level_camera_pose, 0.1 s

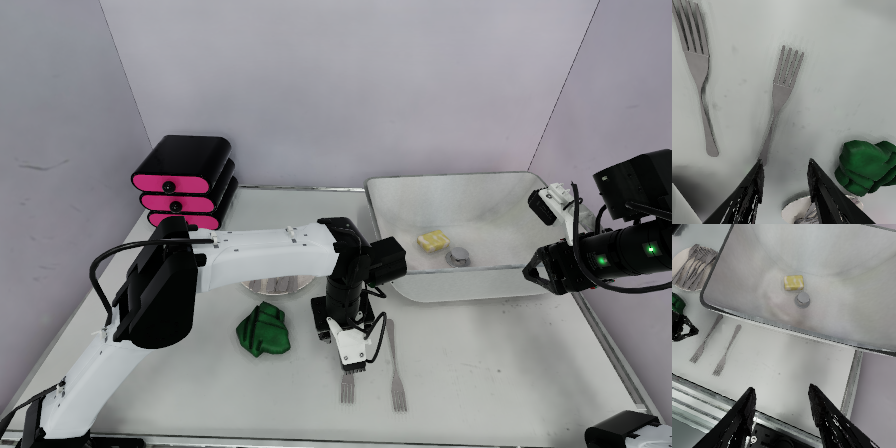R 330 417 375, -20 82 53, 94 0 35, 50. L 19 612 377, -2 100 3, -98 -1 -22, 41. Camera 677, 1 66 75, 100 -2 0
R582604344480582553594500535050 L505653344498600503402499478041

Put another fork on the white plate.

L509658343499600509400498508042
